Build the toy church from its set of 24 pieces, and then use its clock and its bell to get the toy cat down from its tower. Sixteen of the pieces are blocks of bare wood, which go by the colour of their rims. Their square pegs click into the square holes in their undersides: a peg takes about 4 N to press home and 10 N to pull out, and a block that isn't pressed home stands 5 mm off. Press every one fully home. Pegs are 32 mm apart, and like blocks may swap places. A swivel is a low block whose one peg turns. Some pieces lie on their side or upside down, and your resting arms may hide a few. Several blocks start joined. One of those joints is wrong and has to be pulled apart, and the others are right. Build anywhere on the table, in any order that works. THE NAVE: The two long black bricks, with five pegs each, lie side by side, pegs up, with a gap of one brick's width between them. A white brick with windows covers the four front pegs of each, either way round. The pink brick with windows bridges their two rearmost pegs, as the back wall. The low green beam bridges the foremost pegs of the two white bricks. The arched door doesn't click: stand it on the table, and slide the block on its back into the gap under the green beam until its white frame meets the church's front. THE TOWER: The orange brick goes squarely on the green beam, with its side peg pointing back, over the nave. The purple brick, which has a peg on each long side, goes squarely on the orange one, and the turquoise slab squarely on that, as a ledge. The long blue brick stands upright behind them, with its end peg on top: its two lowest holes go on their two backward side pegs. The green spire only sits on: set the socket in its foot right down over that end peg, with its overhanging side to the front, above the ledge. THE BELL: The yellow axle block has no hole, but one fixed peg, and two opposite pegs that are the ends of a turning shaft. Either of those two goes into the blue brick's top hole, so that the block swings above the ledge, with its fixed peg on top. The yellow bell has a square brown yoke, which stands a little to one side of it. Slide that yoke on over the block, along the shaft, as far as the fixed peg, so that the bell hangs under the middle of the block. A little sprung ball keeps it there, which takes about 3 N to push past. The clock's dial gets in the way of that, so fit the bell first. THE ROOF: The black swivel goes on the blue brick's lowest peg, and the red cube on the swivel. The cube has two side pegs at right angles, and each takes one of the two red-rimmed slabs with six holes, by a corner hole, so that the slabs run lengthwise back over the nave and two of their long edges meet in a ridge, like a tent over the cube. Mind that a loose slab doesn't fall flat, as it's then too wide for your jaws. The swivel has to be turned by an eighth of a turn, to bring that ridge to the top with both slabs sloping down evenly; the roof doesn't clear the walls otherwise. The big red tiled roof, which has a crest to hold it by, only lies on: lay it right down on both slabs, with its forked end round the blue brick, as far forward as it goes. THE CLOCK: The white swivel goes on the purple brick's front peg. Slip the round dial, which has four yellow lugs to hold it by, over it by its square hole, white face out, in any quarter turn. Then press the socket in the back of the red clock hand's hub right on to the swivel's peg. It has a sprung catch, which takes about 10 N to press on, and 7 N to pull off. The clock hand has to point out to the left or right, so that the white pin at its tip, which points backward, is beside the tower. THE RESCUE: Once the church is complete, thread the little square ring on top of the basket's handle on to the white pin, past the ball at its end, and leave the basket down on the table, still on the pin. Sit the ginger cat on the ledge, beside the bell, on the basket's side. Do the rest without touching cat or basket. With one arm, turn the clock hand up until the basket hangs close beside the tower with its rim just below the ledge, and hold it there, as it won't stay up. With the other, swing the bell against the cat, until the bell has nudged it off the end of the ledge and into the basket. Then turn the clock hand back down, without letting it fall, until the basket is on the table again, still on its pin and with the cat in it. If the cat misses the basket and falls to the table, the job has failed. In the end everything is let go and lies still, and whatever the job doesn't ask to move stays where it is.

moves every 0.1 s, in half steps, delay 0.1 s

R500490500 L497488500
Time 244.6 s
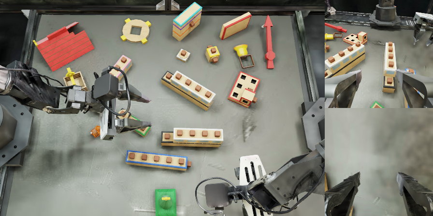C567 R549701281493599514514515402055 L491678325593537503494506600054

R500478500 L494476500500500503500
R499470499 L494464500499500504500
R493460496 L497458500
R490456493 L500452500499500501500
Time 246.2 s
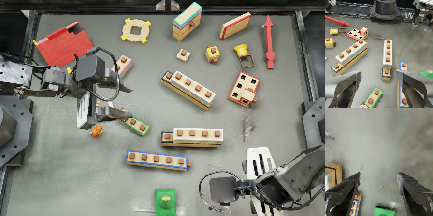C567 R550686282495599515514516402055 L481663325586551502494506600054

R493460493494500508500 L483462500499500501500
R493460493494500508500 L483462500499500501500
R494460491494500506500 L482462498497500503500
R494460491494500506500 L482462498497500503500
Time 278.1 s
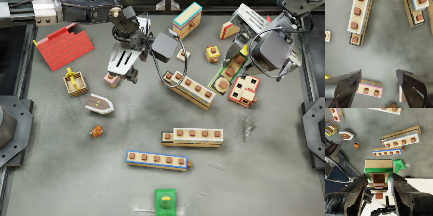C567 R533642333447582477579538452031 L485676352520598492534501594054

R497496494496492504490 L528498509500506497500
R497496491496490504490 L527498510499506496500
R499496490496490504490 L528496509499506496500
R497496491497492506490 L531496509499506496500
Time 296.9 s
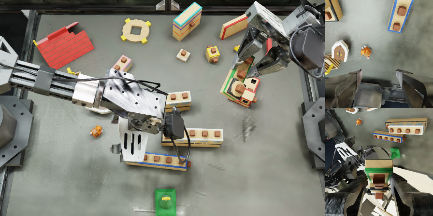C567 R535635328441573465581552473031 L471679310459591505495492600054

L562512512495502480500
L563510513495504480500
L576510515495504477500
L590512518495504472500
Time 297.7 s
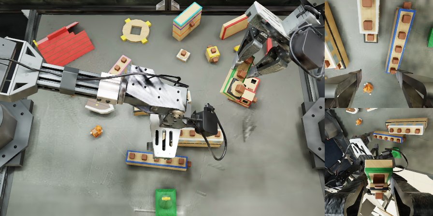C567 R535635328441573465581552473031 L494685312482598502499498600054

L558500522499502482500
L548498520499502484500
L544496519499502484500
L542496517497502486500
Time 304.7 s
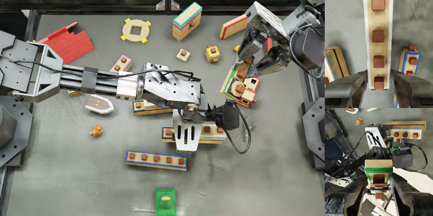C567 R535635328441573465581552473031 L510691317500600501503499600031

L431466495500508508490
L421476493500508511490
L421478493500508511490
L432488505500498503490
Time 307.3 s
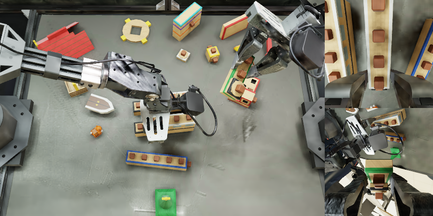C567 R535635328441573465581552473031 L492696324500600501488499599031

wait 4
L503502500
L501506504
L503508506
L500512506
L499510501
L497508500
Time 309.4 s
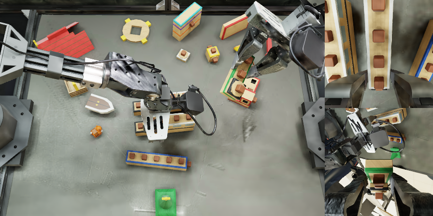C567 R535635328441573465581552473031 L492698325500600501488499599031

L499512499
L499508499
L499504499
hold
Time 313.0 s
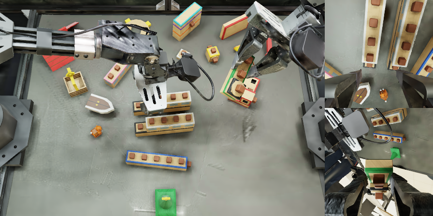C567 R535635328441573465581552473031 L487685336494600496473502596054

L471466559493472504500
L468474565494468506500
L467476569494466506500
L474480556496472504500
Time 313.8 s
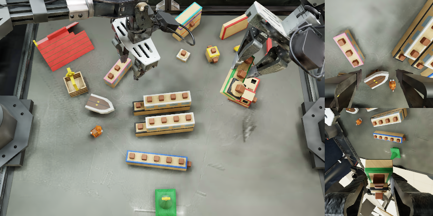C567 R535635328441573465581552473031 L476681357488598486439504579054

L474522556499466507500
L480520542499474507500
L478520546499474507500
L478522541499474507500
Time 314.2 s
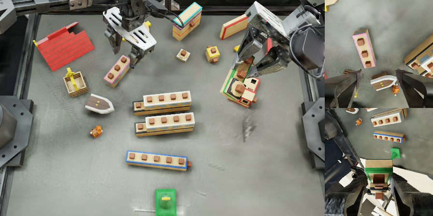C567 R535635328441573465581552473031 L472684365487598482427502568054

L480518537499476504500
L481522527499482504500
L484526515500488503500
L487530504499492504500
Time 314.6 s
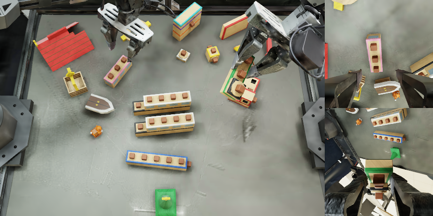C567 R535635328441573465581552473031 L469687371487597481419501559054

L487528504499492504500
L487522504499492501500
L490518501
L492518500
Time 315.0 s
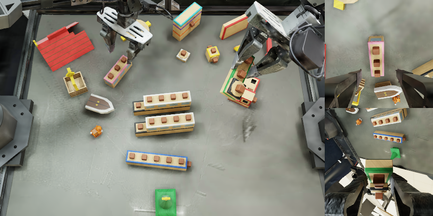C567 R535635328441573465581552473031 L468691371487597480417500556054

L492520497
L490522496
L492518497
L493512499
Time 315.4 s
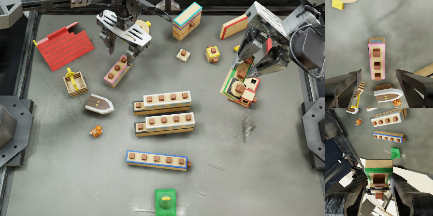C567 R535635328441573465581552473031 L468693371487597480417501556054

L493506499
L493506499
L492506497
L494504500
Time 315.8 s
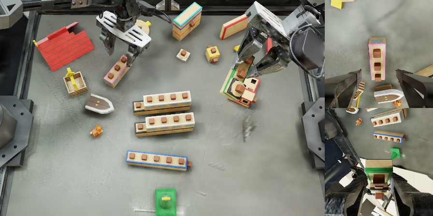C567 R535635328441573465581552473031 L467694371487597480417500556054

L496502501
hold
hold
hold
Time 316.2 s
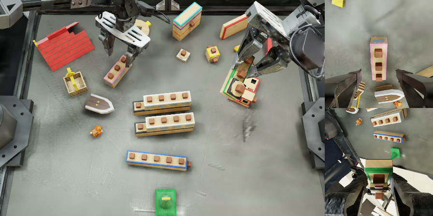C567 R535635328441573465581552473031 L467695371487597479417500555054

hold
L500512497499502501500
L499522493
L499526493
L497524491
L499520493
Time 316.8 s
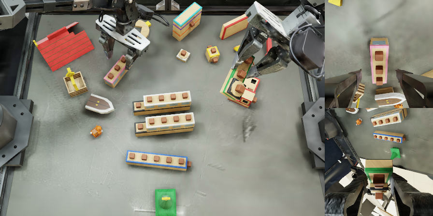C567 R535635328441573465581552473031 L466698370486597479416500555054

L497522491
L500520492
L499520493
L501514493
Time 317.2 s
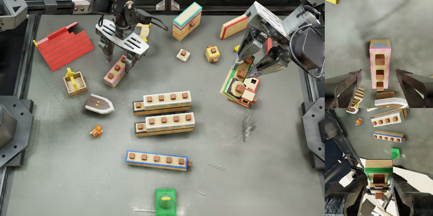C567 R535635328441573465581552473031 L465702370486597479416500554054

L499514493
L500516492
L500514492
L500508494
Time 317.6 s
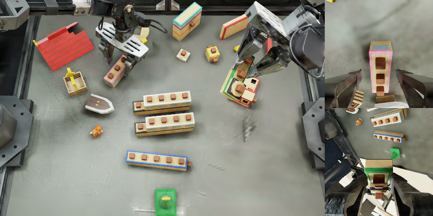C567 R535635328441573465581552473031 L465704369486597479416500554054

L501504496
L504502496
L504500496
L501500496
L501502496
L503500497
L501500496
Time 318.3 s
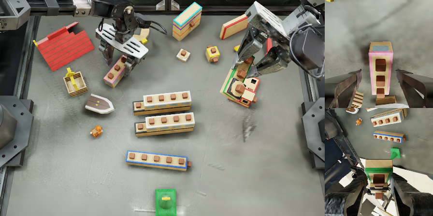C567 R535635328441573465581552473031 L465705369486597479416500554054

L501500496
hold
hold
hold
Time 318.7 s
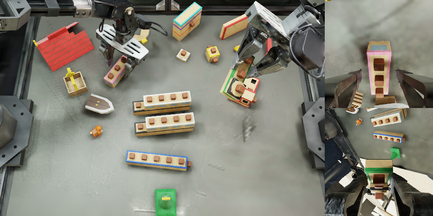C567 R535635328441573465581552473031 L465705369486597479417500555054

hold
L501498501500500500460
L500500500500500500460
L500498500500500500460
L500500500500500500470
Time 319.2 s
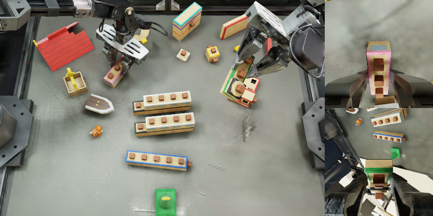C567 R535635328441573465581552473031 L465705368486597479417500555031

L501498501500500500470
L501498501500500500470
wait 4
L507486504503500497490
L511472509506500494490
L511454509506500494490
L513438507506500494490
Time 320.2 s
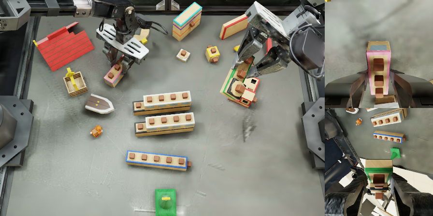C567 R535635328441573465581552473031 L465704369486597479417500555031

L510424507504500496490
L507418504
L514416489504488496490
L523416475504480496490
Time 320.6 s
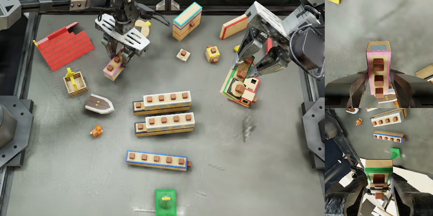C567 R535635328441573465581552473031 L466694369487597480417500555031

L533420451504470496490
L539422434504464496490
L538432430503462494490
L533442428503462494490
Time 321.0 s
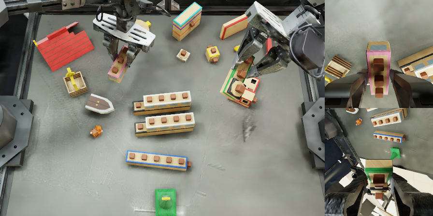C567 R535635328441573465581552473031 L471682360491597479408499538031

L522458451501472496490
L518472444500472497490
L519484434499466499490
L513488451499474499490
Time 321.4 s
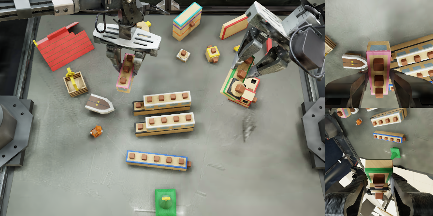C567 R535635328441573465581552473031 L476676350496598478402501518031

L511500448497474500490
L511506439497468500490
L509516438497466500490
L509522438496472499490
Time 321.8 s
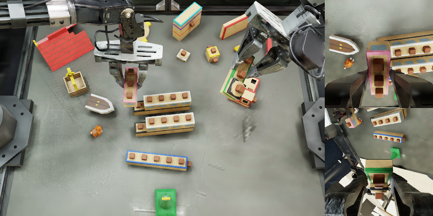C567 R535635328441573465581552473031 L479677340500597476400500500031

L505536465497482500490
L500542483497490500490
L497538494
L496538496
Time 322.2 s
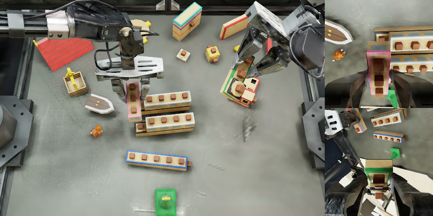C567 R535635328441573465581552473031 L480682333504597475400501490031

L496536499
L496532499
L494528497
L496526496
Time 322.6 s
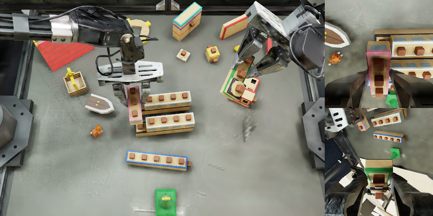C567 R535635328441573465581552473031 L480687333504597474401501489031

L494522494
L494520491
L496522493
L496520493
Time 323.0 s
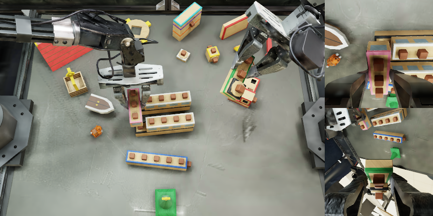C567 R535635328441573465581552473031 L480689333504597474401501489031

L496516496
L494510497
L494510497
L494508497
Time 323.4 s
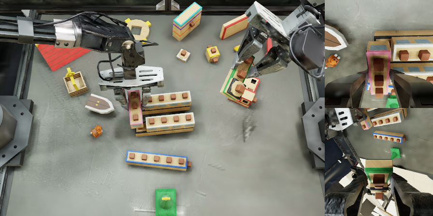C567 R535635328441573465581552473031 L481691332504597474401501489031

L493508496
L496506499
L497504500
hold
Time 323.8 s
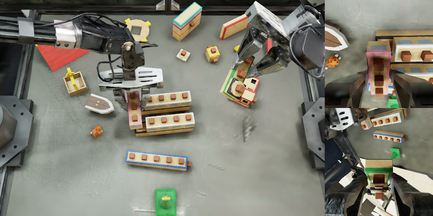C567 R535635328441573465581552473031 L480691332503597474401500489031

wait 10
L503502497
L507504499
L509508497
L513506496
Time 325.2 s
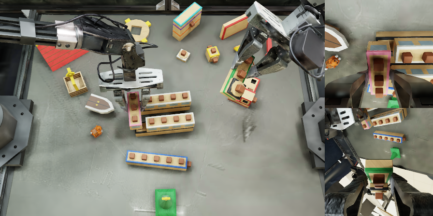C567 R535635328441573465581552473031 L480693332502597474401500489031

L516502496
L520500497
L517498497
L513496499
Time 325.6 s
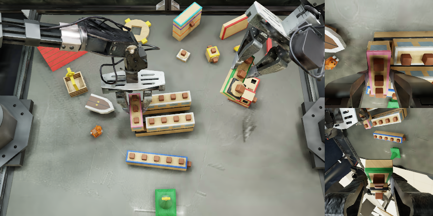C567 R535635328441573465581552473031 L481694331502597474401499490031

L510494499
L510494499
L508494500
L507494499
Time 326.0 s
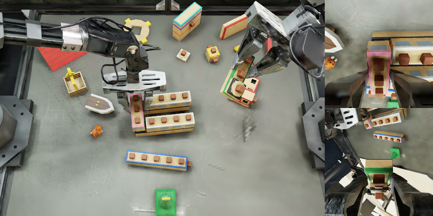C567 R535635328441573465581552473031 L482694331502597474401500490031

L504498499
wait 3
L501504501
L503506500
L503508500
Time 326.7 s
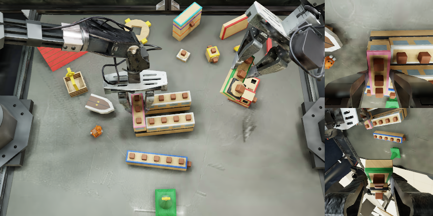C567 R535635328441573465581552473031 L482694331503597474401500489031

L503508500
L499510501
L494512503
L496508501
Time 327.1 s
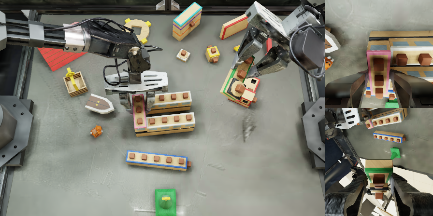C567 R535635328441573465581552473031 L483695331503597474401500489031

L494508500
L493508501
L493506501
L493506501
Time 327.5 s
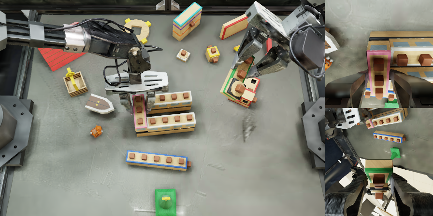C567 R535635328441573465581552473031 L483695331504597474401501489031

L493504501
L494504500
L496502501
hold
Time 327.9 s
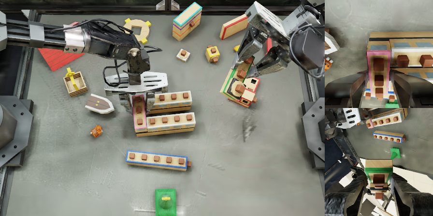C567 R535635328441573465581552473031 L483696331504597474401501489031

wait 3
L497504500500500503490
L494510500
L494516500501500504490
L491520503
L491522503
L489526503501500507490
L489524503501500507490
L490520501501500507490
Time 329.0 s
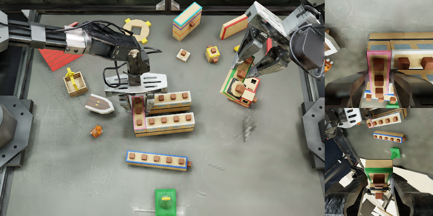C567 R535635328441573465581552473031 L482697331503597474401500489031

L491518503
L491518503
L491518503
L491516503
L491516503
L491516503
L491518503
L491518503
L491516503
L491518503
L491516503
L496508501500500503490
L500500500500500500490
hold
L497504500
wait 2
L499502501500498500518
L497504500501500501518
L499502501501498501515
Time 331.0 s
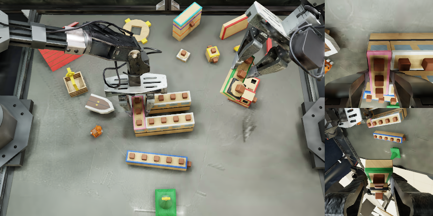C567 R535635328441573465581552473031 L482698331502597474401499489039

hold
hold
L504498501
hold
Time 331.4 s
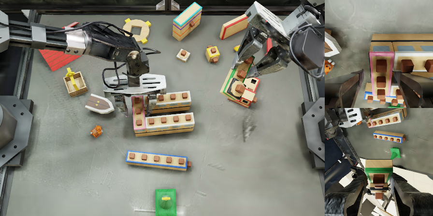C567 R535635328441573465581552473031 L482698331502597474401499489047

L506488506
L510476510501500496500
L511476509
L513470510501500493500
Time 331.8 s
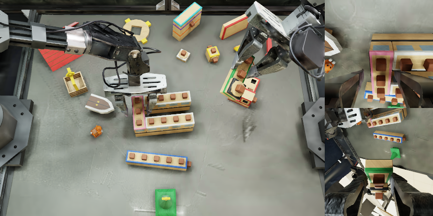C567 R535635328441573465581552473031 L482697331501597475401498489047

L515460516502498490500
L514464514500498492500
L511462517501498493500
L508458514500498494500
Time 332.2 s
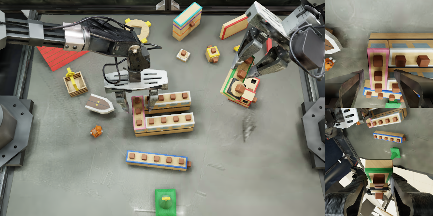C567 R535635328441573465581552473031 L483694332502597475401499489047

L507452516500500494500
L505452517
L505452514503500494500
L505452514503500494500
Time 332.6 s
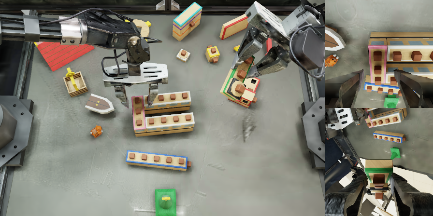C567 R535635328441573465581552473031 L483689334502597474401499489047

L505452514503500494500
L505454514
L505456514501500493500
L501460510506512492500
